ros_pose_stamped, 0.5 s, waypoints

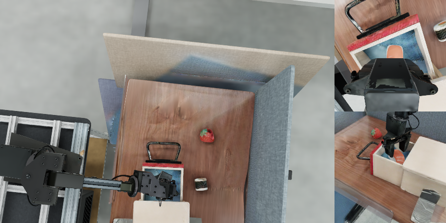R 324 4 94, -5 -1 -100, 96 -29 -5, 45. Camera 334 79 1099, -2 13 -99, 99 16 0
pose: {position: {x: 0.3240, y: 0.0041, z: 0.0936}, orientation: {x: -0.802, y: -0.597, z: 0.022, w: 0.013}}
gripper: {position: 0.0453}

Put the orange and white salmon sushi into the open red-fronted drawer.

pose: {position: {x: 0.2911, y: 0.0022, z: 0.1600}, orientation: {x: -0.802, y: -0.597, z: 0.001, w: -0.003}}
gripper: {position: 0.0460}
